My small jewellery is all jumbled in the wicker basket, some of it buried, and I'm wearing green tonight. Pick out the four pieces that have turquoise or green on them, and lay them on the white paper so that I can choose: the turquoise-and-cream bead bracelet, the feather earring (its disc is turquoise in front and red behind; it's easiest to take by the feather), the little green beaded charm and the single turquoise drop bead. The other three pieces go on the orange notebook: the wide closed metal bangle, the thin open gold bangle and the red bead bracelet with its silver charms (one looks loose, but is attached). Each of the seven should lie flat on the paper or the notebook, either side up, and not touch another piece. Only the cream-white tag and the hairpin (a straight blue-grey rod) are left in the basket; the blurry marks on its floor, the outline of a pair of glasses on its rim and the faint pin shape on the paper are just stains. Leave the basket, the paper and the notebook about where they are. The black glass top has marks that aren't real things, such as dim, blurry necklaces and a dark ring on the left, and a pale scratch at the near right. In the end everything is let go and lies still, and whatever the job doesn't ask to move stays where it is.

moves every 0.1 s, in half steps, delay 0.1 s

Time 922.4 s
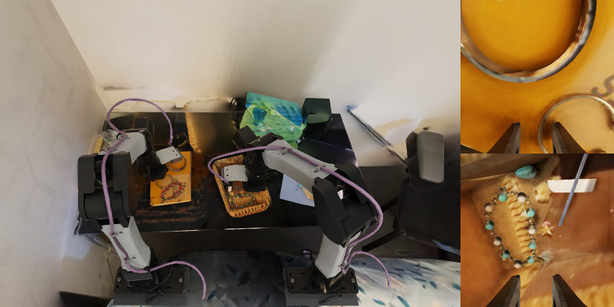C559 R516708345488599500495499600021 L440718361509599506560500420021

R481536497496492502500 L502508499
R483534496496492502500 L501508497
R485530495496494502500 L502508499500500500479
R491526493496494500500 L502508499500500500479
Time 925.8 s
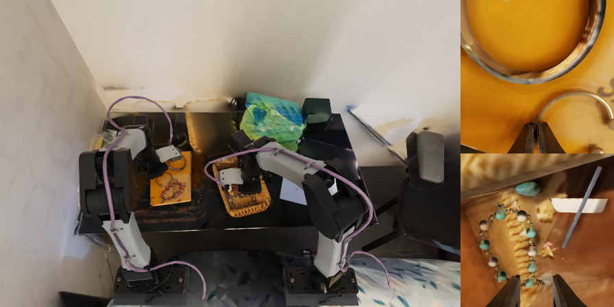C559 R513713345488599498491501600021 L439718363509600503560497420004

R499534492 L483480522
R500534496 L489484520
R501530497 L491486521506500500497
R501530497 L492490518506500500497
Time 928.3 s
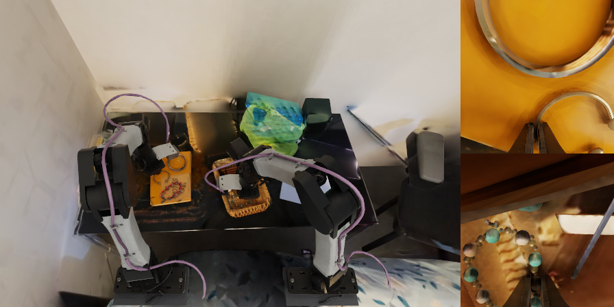C559 R512722344486599499491500600006 L437718364510599501560495420004

R508508493 L492490518508500503497
R508508493 L492490516508500503497
R508508493 L492492518508500503497
R508508493 L492492518508500503497
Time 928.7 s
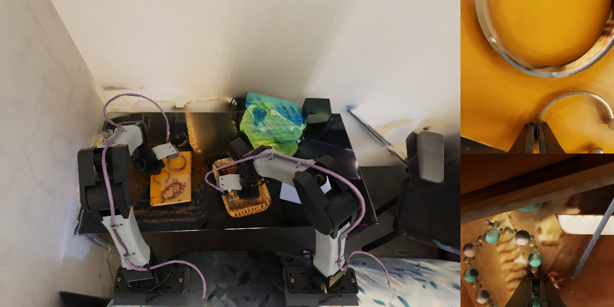C559 R512722344486599499491499600005 L437718364510599501559495420004

R508508493 L492494518508500503497
R508508493 L492494518508500503497
R508508493 L492494518508500503497
R508508493 L492492518508500503497
R508508493 L492492518508498503497
R508508493 L492494516508498503497
R508508493 L494494513507500501497
R508508493 L497494508
R508508493 L500494500
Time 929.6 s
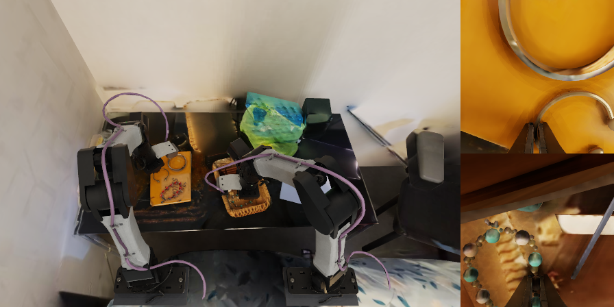C559 R512722344486599499491499600005 L436718367509599505560499420004

R508508493 L503494492
R508508493 L504494490
R508508493 L504494490
R508508493 L504494490
R508508493 L504494490
R508508493 L503496492
R508508493 L504494494
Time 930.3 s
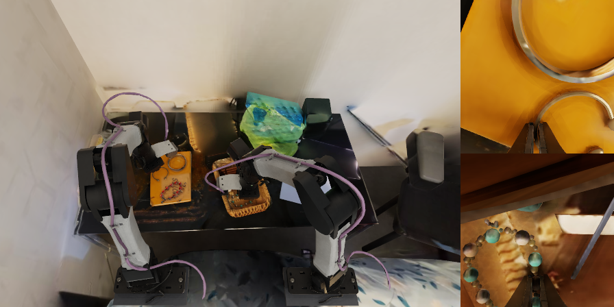C559 R512722344486599499491499600005 L435718367509599506560500420004

R508508493 L503494497
R508508493 L503496497
R508508493 L502496499
R508508493 L503496501
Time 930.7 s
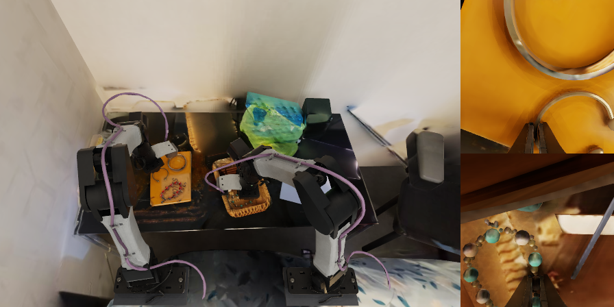C559 R512722344486599499491499600005 L435718367509599505560499420004

R508508493 L503496501
R508508493 L503496501
R508508493 L501496502
R508508493 L502496504
R508508493 L502496504
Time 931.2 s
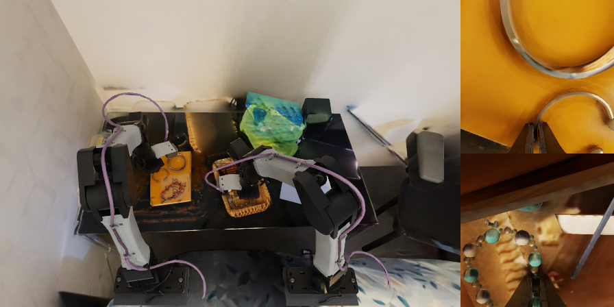C559 R512722344486599499491499600005 L436718366509599504560498420004

R508508493 L502498504
R508508493
R508508493
R508508493
R508500493 L500502500500500500514
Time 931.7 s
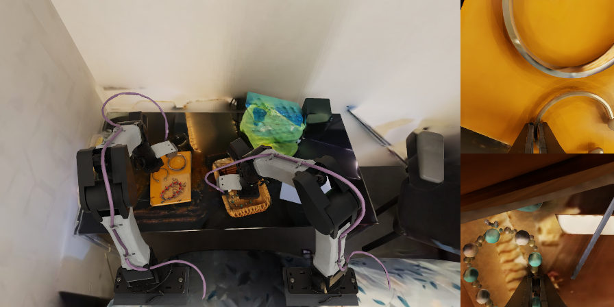C559 R512722344486599499491499600005 L436718366509599505560498420004

R508492493 L500502500500500500512
R508470493 L499502498498498501509
R507450491
R508420493
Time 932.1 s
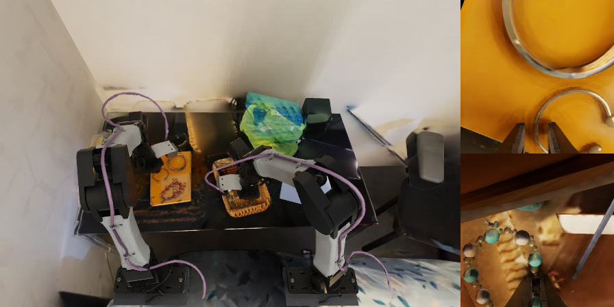C559 R513722344487599498491500600005 L436718366509599505560498420015

R502392499
R499392507
R513392506503504501496 L498496501
R530400499499508498496 L498488501
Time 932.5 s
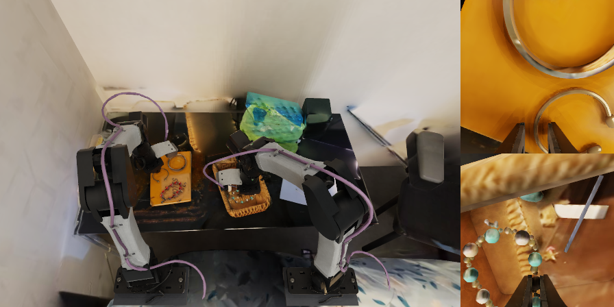C559 R512711344487599498491501600005 L436718366509599505560498420015

R529420497499508498496 L498488501
R554434504502514499496 L502480499
R575450509502520499496 L502472495
R581458513503522501496 L502466495
